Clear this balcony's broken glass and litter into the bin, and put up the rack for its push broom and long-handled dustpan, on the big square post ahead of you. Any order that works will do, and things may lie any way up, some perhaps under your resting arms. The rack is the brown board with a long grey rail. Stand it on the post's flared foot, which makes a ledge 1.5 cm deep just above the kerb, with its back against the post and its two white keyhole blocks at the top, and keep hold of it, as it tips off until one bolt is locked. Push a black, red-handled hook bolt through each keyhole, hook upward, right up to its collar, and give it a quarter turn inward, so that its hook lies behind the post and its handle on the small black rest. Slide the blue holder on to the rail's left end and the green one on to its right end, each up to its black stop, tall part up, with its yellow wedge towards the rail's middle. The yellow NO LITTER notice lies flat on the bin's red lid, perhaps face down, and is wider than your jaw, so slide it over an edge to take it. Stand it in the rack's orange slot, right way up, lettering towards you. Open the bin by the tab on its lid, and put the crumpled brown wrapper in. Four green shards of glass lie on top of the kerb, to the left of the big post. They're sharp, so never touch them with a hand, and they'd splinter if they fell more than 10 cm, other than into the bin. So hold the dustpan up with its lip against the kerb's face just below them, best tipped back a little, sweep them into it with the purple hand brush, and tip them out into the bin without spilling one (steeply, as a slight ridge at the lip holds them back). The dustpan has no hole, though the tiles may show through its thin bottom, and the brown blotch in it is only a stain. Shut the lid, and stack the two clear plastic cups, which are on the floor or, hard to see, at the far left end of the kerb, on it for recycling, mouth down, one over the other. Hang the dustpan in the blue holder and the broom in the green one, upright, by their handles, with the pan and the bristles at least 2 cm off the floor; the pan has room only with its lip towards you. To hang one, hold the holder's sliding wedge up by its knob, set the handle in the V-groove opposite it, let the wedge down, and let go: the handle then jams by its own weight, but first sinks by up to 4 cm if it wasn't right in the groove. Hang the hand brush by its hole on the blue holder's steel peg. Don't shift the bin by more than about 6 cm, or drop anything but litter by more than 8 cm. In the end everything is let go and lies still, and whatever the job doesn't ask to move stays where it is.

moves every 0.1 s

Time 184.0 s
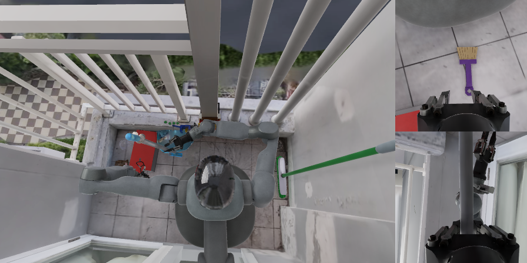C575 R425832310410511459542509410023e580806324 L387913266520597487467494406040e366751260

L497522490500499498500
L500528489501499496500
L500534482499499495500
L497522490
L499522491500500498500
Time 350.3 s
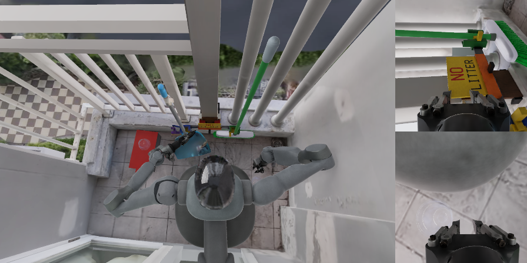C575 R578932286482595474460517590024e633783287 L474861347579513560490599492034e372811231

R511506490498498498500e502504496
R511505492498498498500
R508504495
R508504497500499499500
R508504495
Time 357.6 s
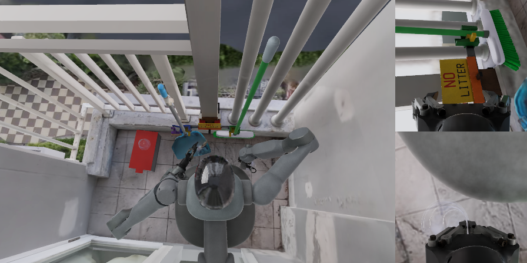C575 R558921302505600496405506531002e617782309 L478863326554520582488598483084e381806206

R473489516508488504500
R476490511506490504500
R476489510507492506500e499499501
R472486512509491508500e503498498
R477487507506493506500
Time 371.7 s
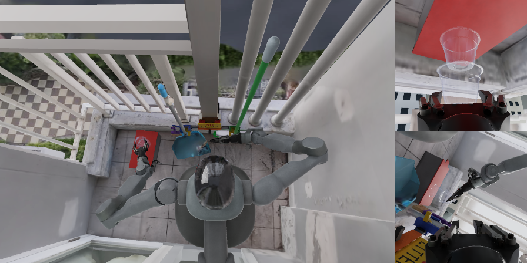C575 R498858330402518498485412455026e629783294 L368897343469551580407501463069e371797220

hold
hold
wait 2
L500509500501498501500
L499517500503497501500
L499523498502497499500
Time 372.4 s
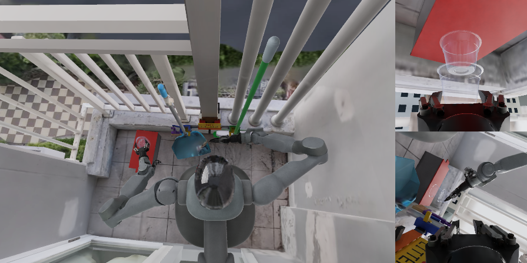C575 R498858330402518498485412455026e629783294 L368902343466549580408501461069e372801220

L498522497
L499516500
L499510499
L499508499
L500508499e508511495
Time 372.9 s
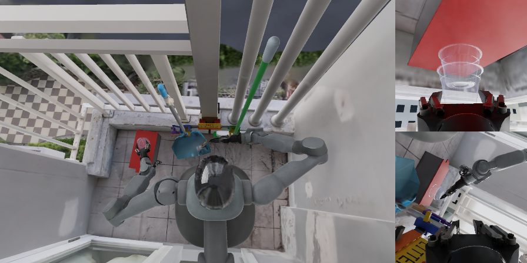C575 R498858330402518498485412455026e629783294 L368908343466549580408501460069e374807220

L500509499e508512494
L499508499
L499506500
L500508498
L500509499
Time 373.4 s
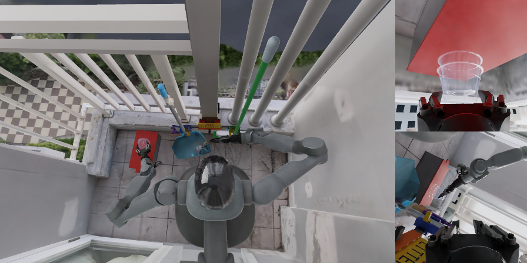C575 R498858330402518498485412455026e629783294 L368912343466549580408501460069e377811219

L500505499
hold
hold
hold
hold
R498510500505501500500 L500501499500500500516
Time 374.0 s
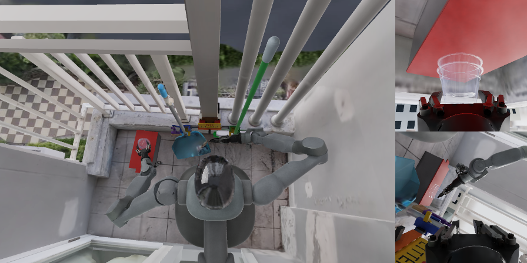C575 R498858330402518499484413453026e628784295 L368912343466549580408502460071e377812219

R496520500509501501500 L500501499500500500516
R496516498505500501500 L504496491500500500512
R498505498 L508491483
L510488482
L508487487
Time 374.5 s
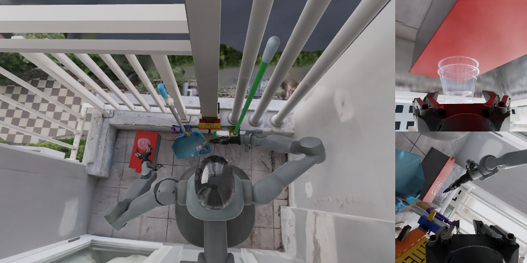C575 R497863330402518500485416448026e627786296 L370910337465549580409501460084e376808216

L507490490e504494486
L506492491e506496486
L504495492
L503495494
L502495495
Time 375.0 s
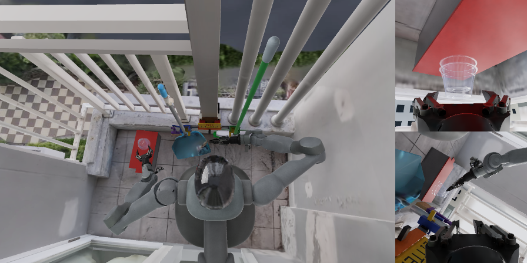C575 R497863330402518500485416448026e627786296 L372907332466549580408501460084e378805211

L503496494499500499500
L502496495e505497490
L502496495e506499489
L502497496
L502499499
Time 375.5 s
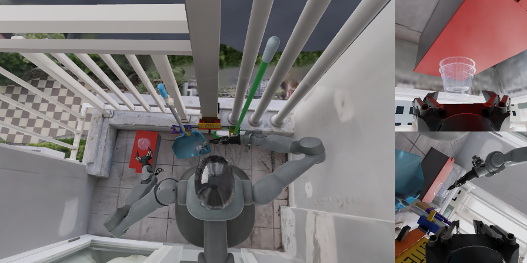C575 R497863330402518500485416448026e627786296 L372906329466550580408502460084e379803208

L501498501
hold
hold
hold
hold
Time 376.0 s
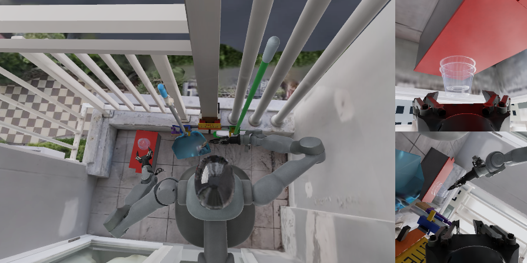C575 R497862330402518500485416448026e627786296 L373905330466550580408502460084e379803208

hold
hold
hold
hold
hold
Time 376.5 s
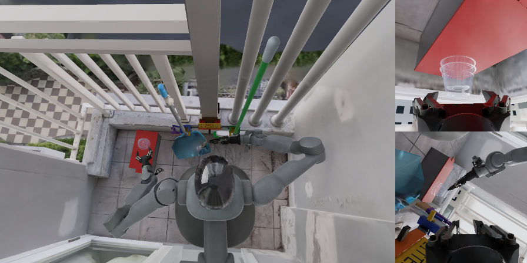C575 R497862330402518500485416448026e627786296 L373905330466550580408502460084e379803208

hold
hold
hold
hold
hold
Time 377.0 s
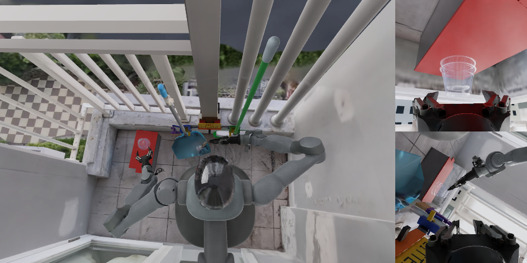C575 R497862330402518500485416448026e627786296 L373905330466550580408502460084e379803208

done
